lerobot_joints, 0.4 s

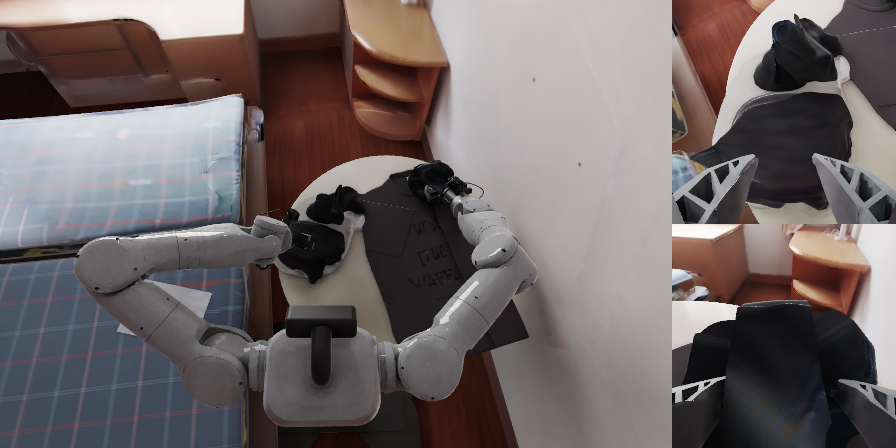R joints -171 45 113 -61 125 -16 17, 642 -385 85, 82 23 -53, 27 -96 0, 78. L joints 136 43 -136 -131 -148 19 46, 391 94 199, 46 -19 -87, -37 -93 0, 43. Camera -84 -33 1200, 46 1 -89, 1 -100 -1
{"right_j1.pos": -171.2, "right_j2.pos": 44.9, "right_j3.pos": 113.2, "right_j4.pos": -61.0, "right_j5.pos": 125.0, "right_j6.pos": -15.5, "right_j7.pos": 16.7, "right_grip.pos": 99, "left_j1.pos": 136.3, "left_j2.pos": 42.8, "left_j3.pos": -136.4, "left_j4.pos": -130.8, "left_j5.pos": -148.3, "left_j6.pos": 18.9, "left_j7.pos": 46.2, "left_grip.pos": 54}

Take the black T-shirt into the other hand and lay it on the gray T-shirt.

{"right_j1.pos": -168.3, "right_j2.pos": 44.0, "right_j3.pos": 112.1, "right_j4.pos": -63.4, "right_j5.pos": 124.1, "right_j6.pos": -14.6, "right_j7.pos": 16.0, "right_grip.pos": 100, "left_j1.pos": 136.3, "left_j2.pos": 42.8, "left_j3.pos": -136.4, "left_j4.pos": -130.8, "left_j5.pos": -148.3, "left_j6.pos": 18.9, "left_j7.pos": 46.2, "left_grip.pos": 55}
